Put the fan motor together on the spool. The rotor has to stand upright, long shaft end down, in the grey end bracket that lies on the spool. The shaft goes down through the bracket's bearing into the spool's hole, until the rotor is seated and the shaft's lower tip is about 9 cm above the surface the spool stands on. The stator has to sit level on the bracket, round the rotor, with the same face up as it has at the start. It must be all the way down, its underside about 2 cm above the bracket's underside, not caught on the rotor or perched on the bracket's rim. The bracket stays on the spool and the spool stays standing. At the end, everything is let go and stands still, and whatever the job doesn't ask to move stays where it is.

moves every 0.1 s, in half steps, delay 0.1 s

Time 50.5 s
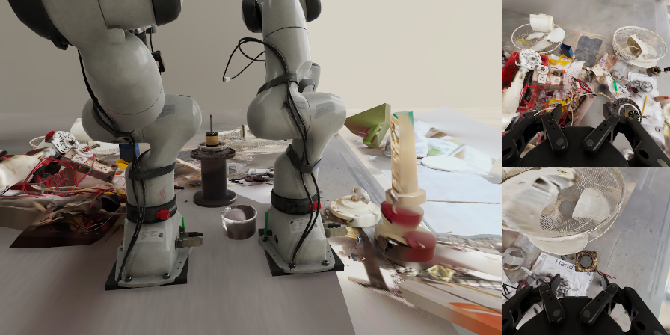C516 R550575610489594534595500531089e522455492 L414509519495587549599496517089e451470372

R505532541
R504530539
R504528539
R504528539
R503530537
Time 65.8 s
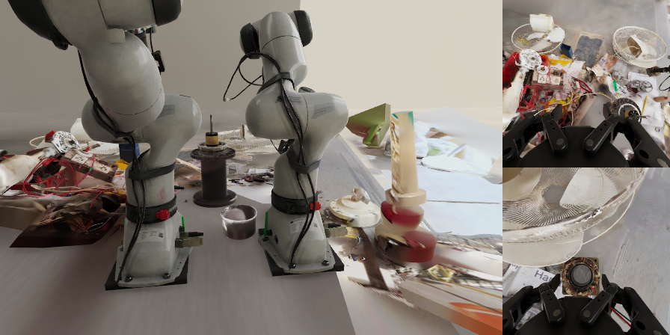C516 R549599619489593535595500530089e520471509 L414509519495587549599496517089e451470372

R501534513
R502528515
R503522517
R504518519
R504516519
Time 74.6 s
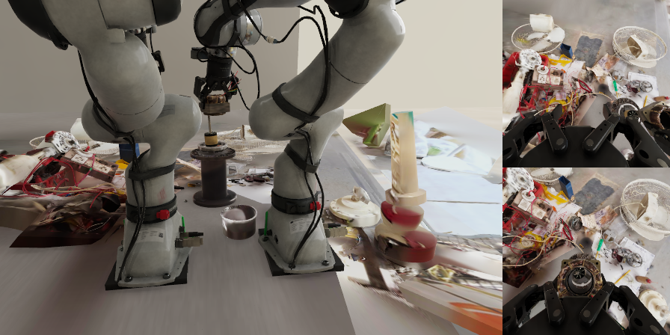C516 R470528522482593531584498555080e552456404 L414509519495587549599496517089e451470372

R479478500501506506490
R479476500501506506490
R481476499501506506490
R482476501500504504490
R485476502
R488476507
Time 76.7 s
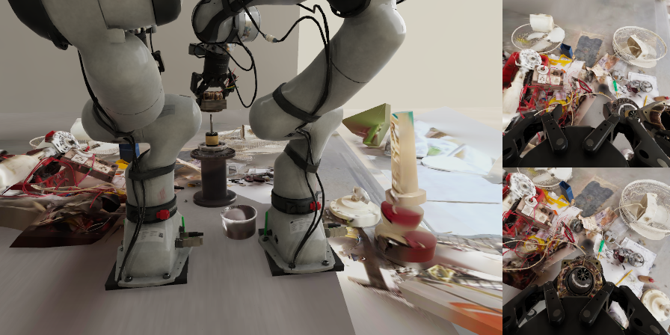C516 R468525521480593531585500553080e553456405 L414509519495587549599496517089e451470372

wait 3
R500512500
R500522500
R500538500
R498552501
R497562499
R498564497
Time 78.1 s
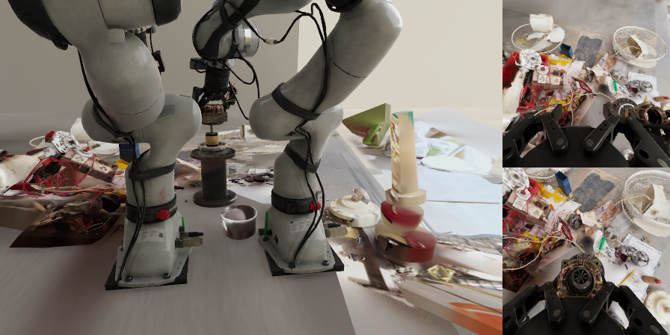C516 R468536523481593530585500552080e551453408 L414509519495587549599496517089e451470372

R493532492
R492530491
R492524491
R494522490
R494522490
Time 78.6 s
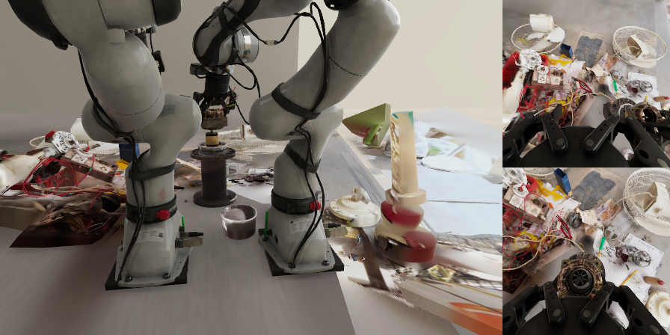C516 R468540523482593531585500553080e550452409 L414509519495587549599496517089e451470372

R494520490
R494516490
R494514490
R492510491
R492510491
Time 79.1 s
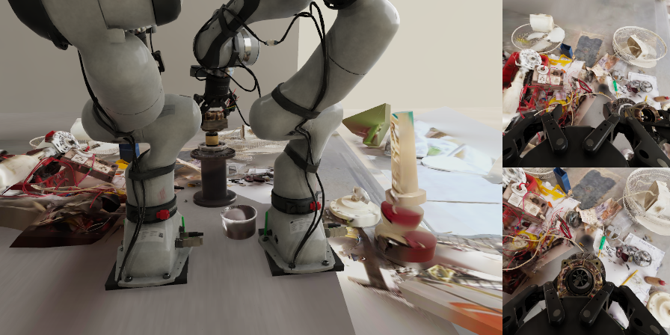C516 R468541523482593531585500552080e550452409 L414509519495587549599496517089e451470372

R491510489
R494510490
R497506490
R499502494
R500496496
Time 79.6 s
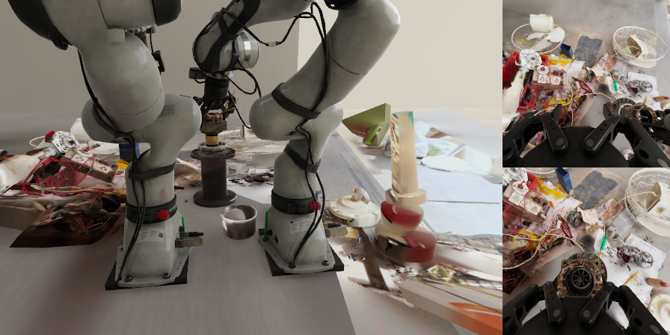C516 R467543522481593531584499554080e550452409 L414509519495587549599496517089e451470372

R500494496
R501494497
R501494497
R501494497
R502494499
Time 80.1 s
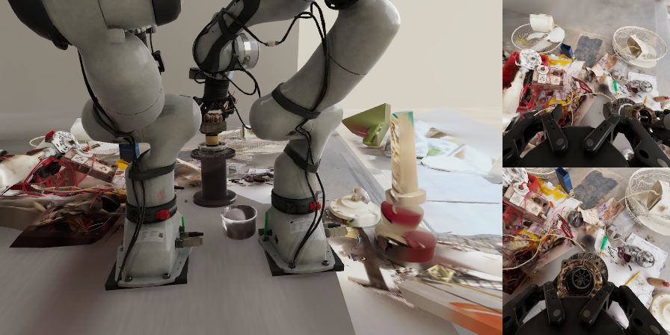C516 R467543522480593531585500553080e550452409 L414509519495587549599496517089e451470372

R502496499
hold
R503502498
R502502496
R502502496
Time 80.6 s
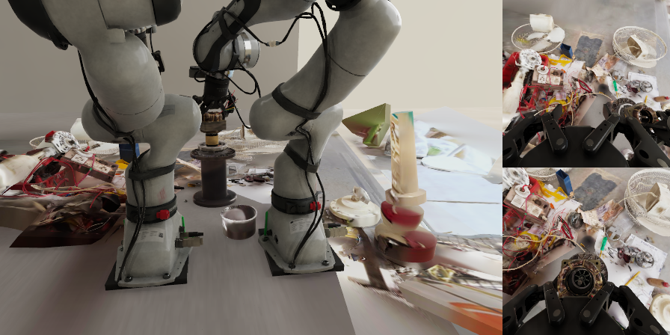C516 R467542522480593532585500553080e550453409 L414509519495587549599496517089e451470372

R502502499
hold
hold
R502500499
R502500496
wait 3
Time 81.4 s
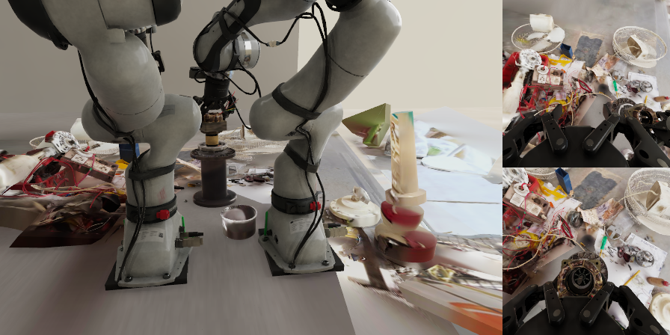C516 R467542521480593531585500553080e550453408 L414509519495587549599496517089e451470372

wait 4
R500504500
R500508500
R501512502
R499512503
R498514504
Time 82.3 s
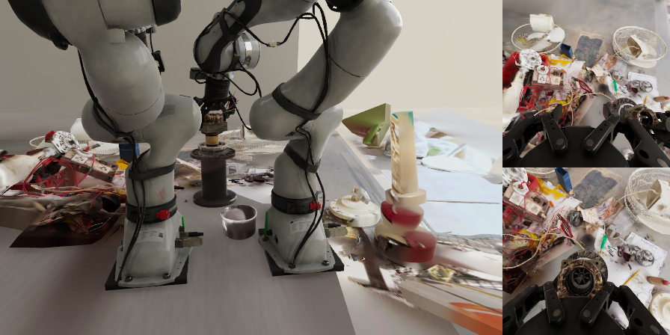C516 R468543521481593531585500553080e551453408 L414509519495587549599496517089e451470372

R496518505
R496518505
R498516504
R499516503
R499516503
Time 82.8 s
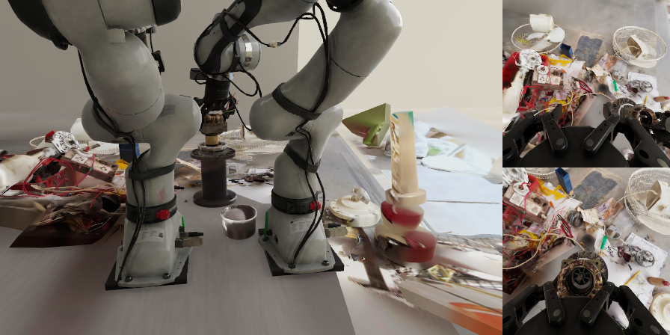C516 R468543521480593532585500553080e551453408 L414509519495587549599496517089e451470372

R499516503
R499516503
R499516503
R500516500
R500516500
R502516499
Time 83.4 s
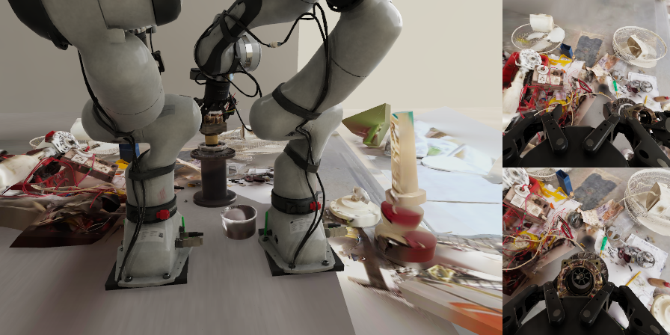C516 R467544521479592533585500553080e551453408 L414509519495587549599496517089e451470372

R502516499
R502516499
R502516499
R503516498
R502516496
R504514495
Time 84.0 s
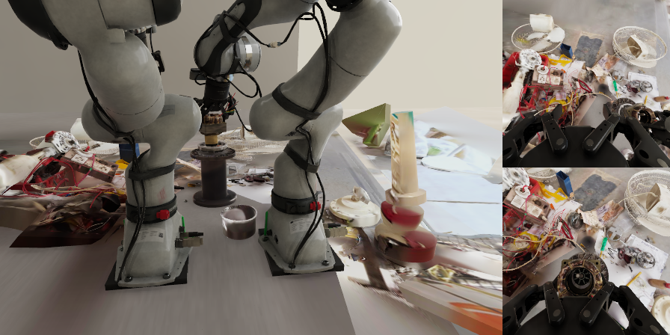C516 R467544522479592533585500553080e551453408 L414509519495587549599496517089e451470372

R504514495
R506508494
R506502494
R506498494
R506494494
R506490494
R506488494
R504488495
R505488497
R505488497
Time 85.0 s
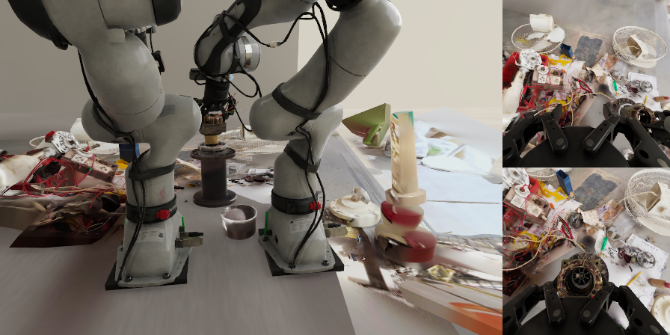C516 R467544522479592533585500553080e550453409 L414509519495587549599496517089e451470372

R505488497
R505488497
R503488498
R501488502
R500488504
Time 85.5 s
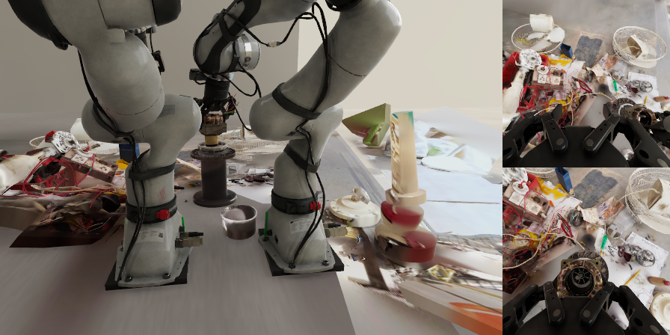C516 R468544521481593531585500553080e550453409 L414509519495587549599496517089e451470372

R499488505
R499488505
R499488505
R499488505
R499488505
R499488505
R499488505
R497488506
R495488507
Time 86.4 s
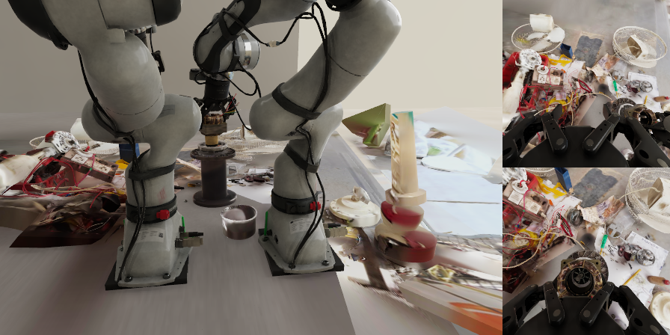C516 R468544521481593530585500553080e550453409 L414509519495587549599496517089e451470372

R494490506
R496492505
R498494504
R498496504
R498496504
R499498503
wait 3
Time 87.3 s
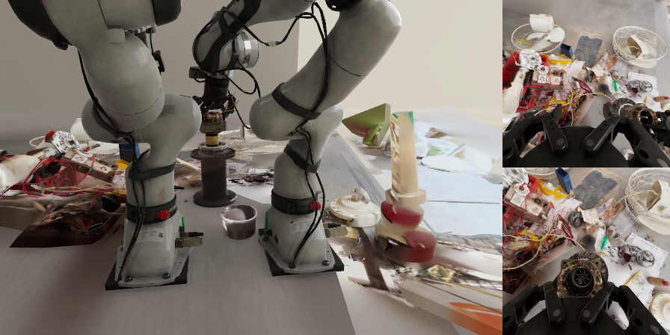C516 R467542521480593531585500553080e550453409 L414509519495587549599496517089e451470372

R499504503
R499506503
R499510503
R498514501
R500520500
R500524500
R500524500
R500520500
R500518500
R500518500
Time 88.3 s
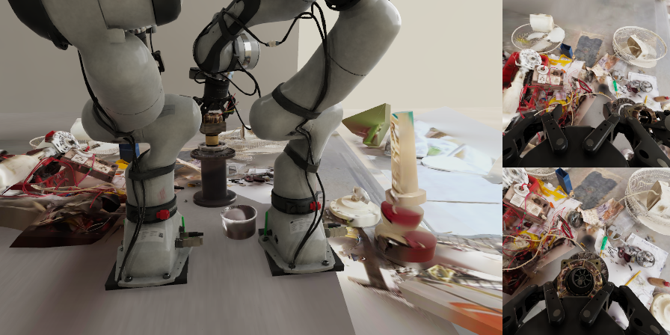C516 R467543521480593532585500553080e550452409 L414509519495587549599496517089e451470372

R500518500
R500518500
R501518497
R501518497
R501518495
R503516494
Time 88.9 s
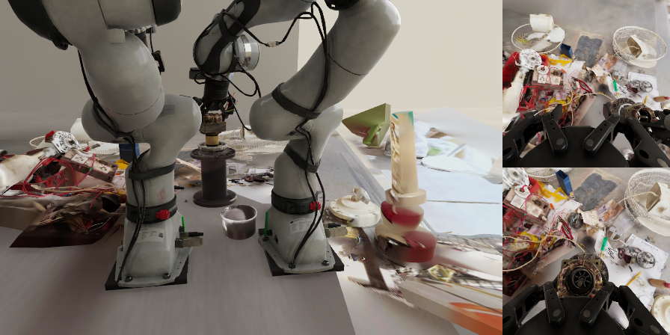C516 R467543522479592533585500553080e550452409 L414509519495587549599496517089e451470372

R505516493
R504516491
R504516491
R504510491
R505504493
R505500493
R505496493
R505494493
R505492493
R505492493
R505492493
R505492493
R505492493
R505492493
R503490494
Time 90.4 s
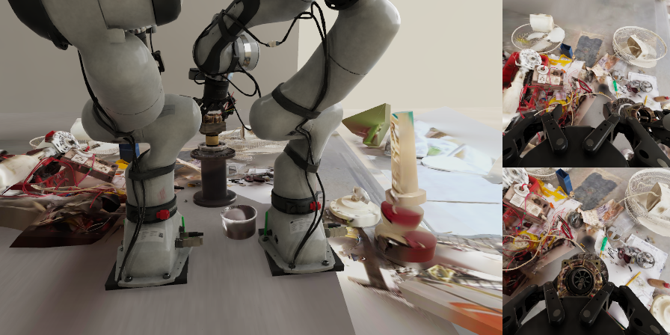C516 R467543522480593532585500553080e550452409 L414509519495587549599496517089e451470372

R501490497
R499490498
R498490501
R498490501
R498490501
R498490501
R498490501
R497490502
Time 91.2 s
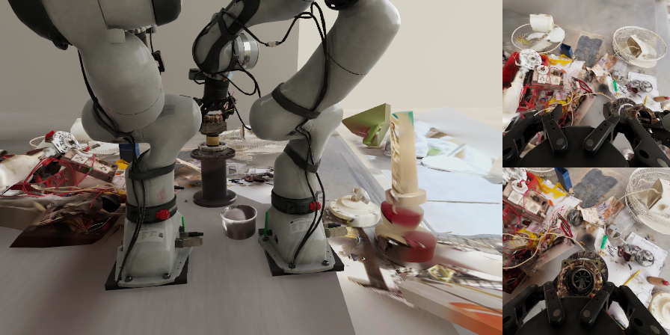C516 R467544521482593531585499553080e550452409 L414509519495587549599496517089e451470372

R497490502
R502490499
R506490494
R506490494
R504490495
R503490498
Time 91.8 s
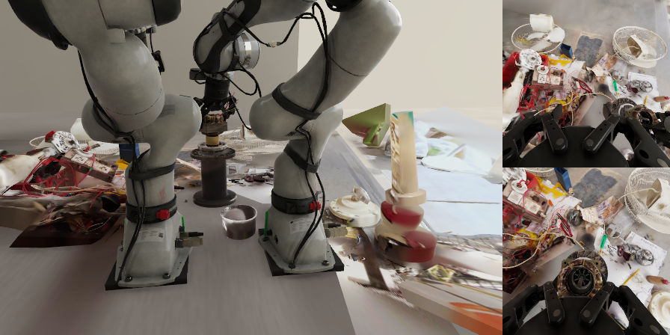C516 R468543520482593531585499553080e551453408 L414509519495587549599496517089e451470372

R500492500
R498492501
R497494502
R497494502
R497496502
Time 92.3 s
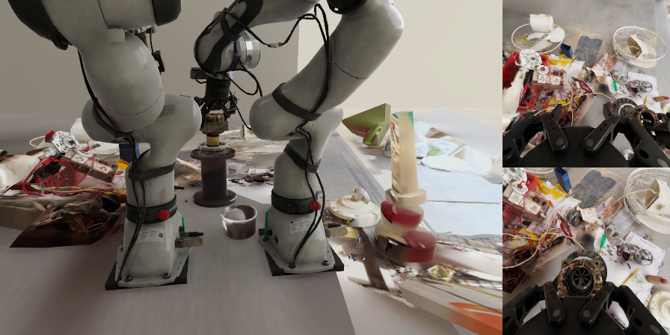C516 R469543520481593532585499553080e551454407 L414509519495587549599496517089e451470372

R497496502
hold
hold
hold
hold
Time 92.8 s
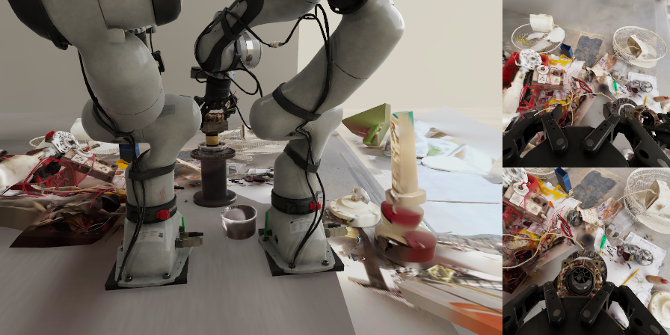C516 R469542520481593532585500553080e552454407 L414509519495587549599496517089e451470372

hold
R498502501
R498506501
R498508501
R498512501
R498516501
R498522501
R498520501
R498518501
R498516501
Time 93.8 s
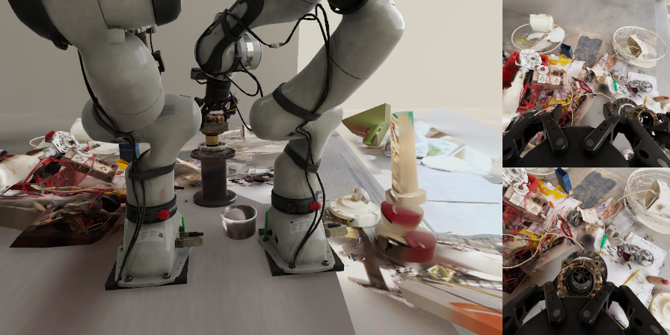C516 R469543520480593532585500553080e552454407 L414509519495587549599496517089e451470372

R498514501
R498514501
R498514501
R500514500
R499514498
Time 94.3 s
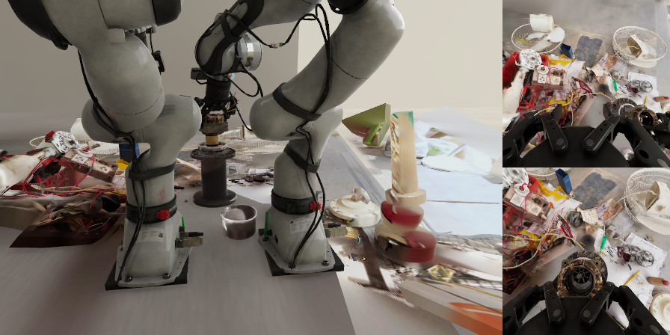C516 R468543520480592533585500553080e552454407 L414509519495587549599496517089e451470372

R499514498
R501514497
R501514497
R501514497
R502514496
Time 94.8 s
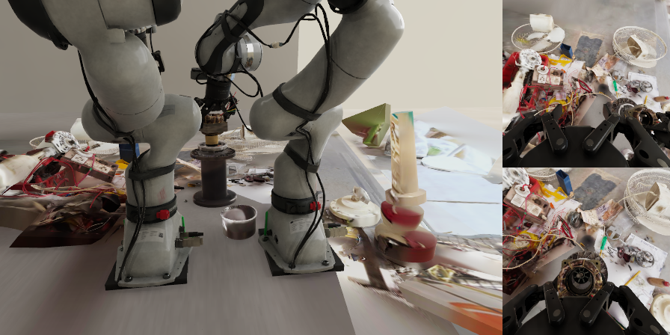C516 R468543521479592533585500553080e552454407 L414509519495587549599496517089e451470372

R502514496
R502508496
R502502496
R502498496
R502494496
R502492496
R502490496
R502490496
R502490496
R502490496
R502490496
R502490496
R501490497
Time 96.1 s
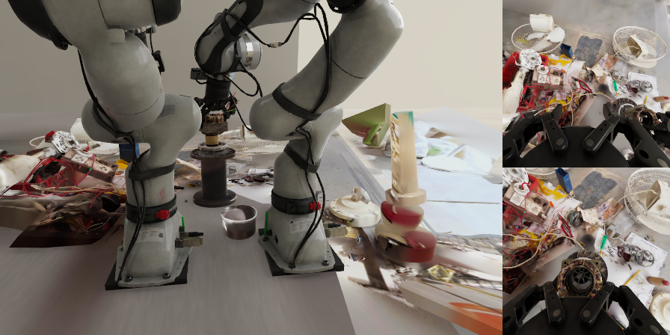C516 R468543520480593532585500553080e551454407 L414509519495587549599496517089e451470372

R500490500
R499490503
R499490503
R499490503
R499490503
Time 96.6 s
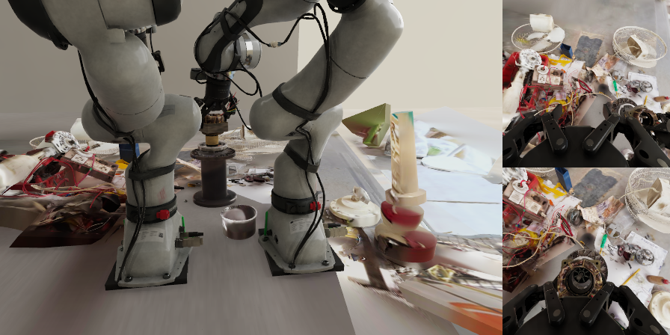C516 R468543520481593531585500553080e551454408 L414509519495587549599496517089e451470372

R498490504
R498490504
R498490504
R498490504
R497490506
R495492507
R494492510
R493494511
R493498511
R494500513
R494502513
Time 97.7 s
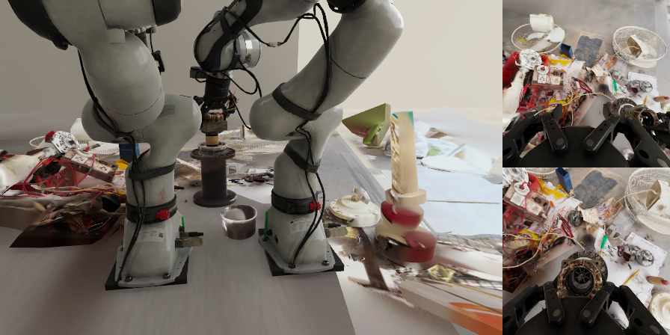C516 R468542520481593531585500553080e551453408 L414509519495587549599496517089e451470372

R493504511
R494502510
R495502512
R495500512
R495500512
R494500510
R498502508
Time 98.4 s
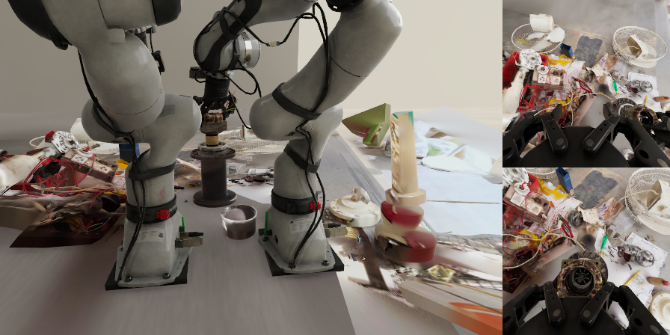C516 R467542521480593531585500553080e551453408 L414509519495587549599496517089e451470372

R499502505
hold
hold
hold
hold
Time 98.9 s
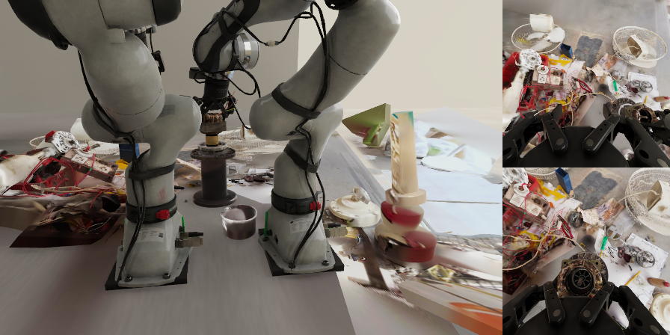C516 R467543522480593531585500553080e550452409 L414509519495587549599496517089e451470372

hold
R503500498
R503500498
R505502497
R505504497
R504504495
R506506494
R506506494
R508508493
R508510493
R508512493
R508514493
R506514494
R506512494
R506510494
R504508495
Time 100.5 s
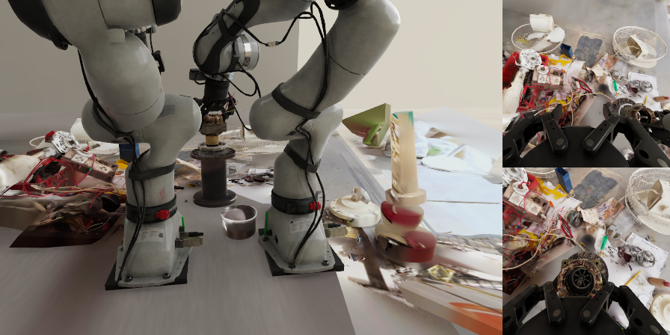C516 R467544522481593531585500553080e550452409 L414509519495587549599496517089e451470372

R504508495
R504508495
R504508495
R504504495
hold
hold
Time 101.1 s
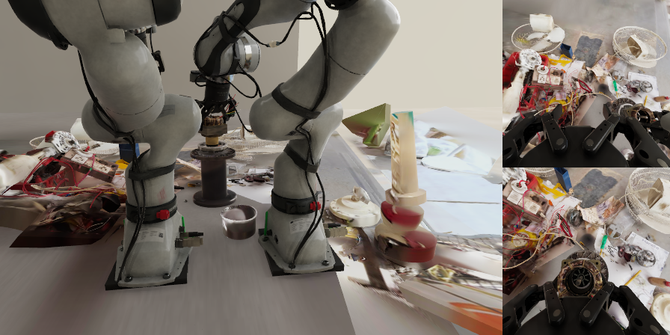C516 R468545521481593531585500553080e550452409 L414509519495587549599496517089e451470372

R501496497
R501496497
R501496497
R501496497
R501496497
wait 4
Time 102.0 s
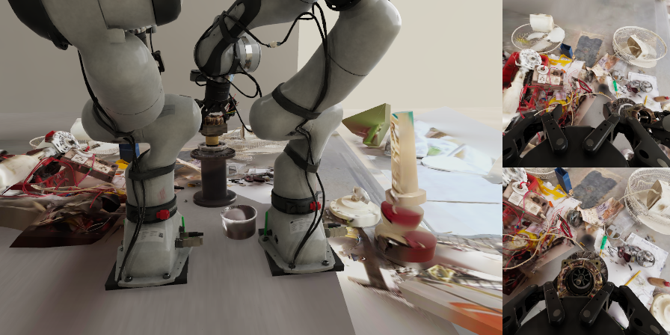C516 R468545521480593532585500553080e550453409 L414509519495587549599496517089e451470372

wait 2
R499504498
R499508498
R497510499
R498514501
R498518501
R497520502
R496524505
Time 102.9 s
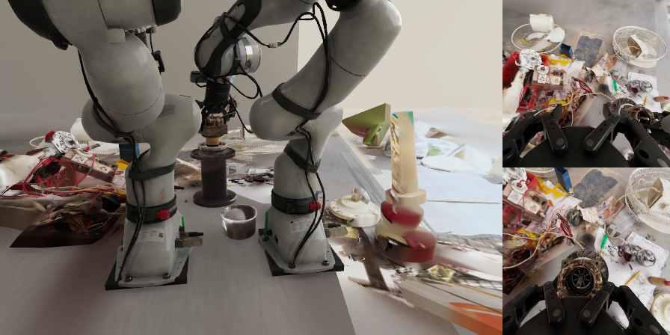C516 R468546521481593532585500553080e550453409 L414509519495587549599496517089e451470372

R496526505
R494528506
R494530506
R492532507
R491534508
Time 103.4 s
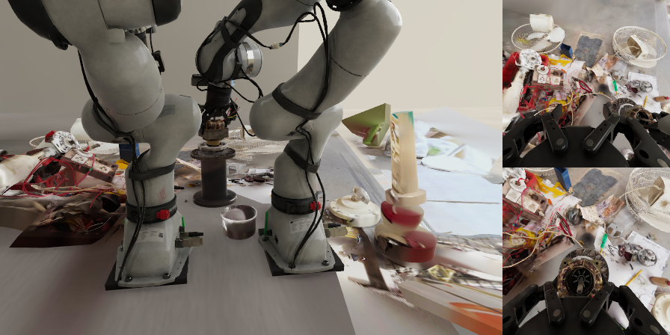C516 R469548520480593532585500553080e550453409 L414509519495587549599496517089e451470372

R491530508
R490536506
R490536506
R490534506
R490534506
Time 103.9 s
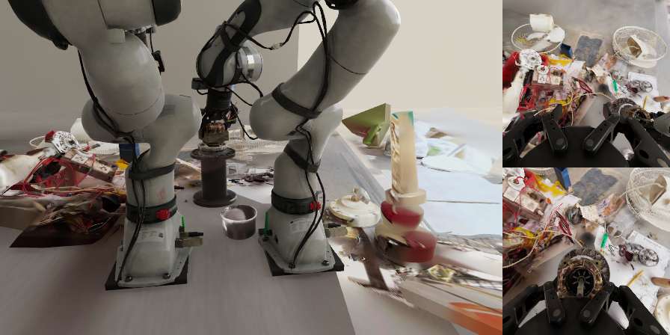C516 R469551520480592533585500553080e550452410 L414509519495587549599496517089e451470372

R490532506
R490530506
R491524505
R491520505
R491518505
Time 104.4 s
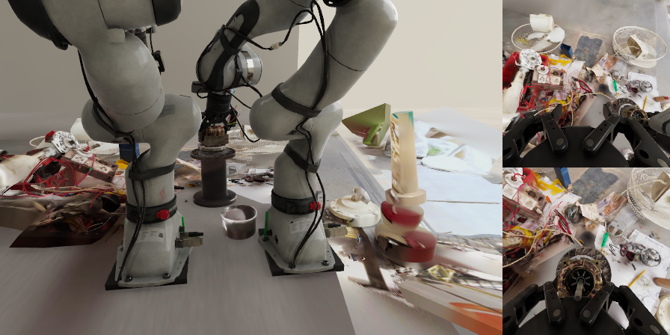C516 R469554521480592533585499553080e548450412 L414509519495587549599496517089e451470372

R491516505
R491516505
R491514505
R493510504
R495506503
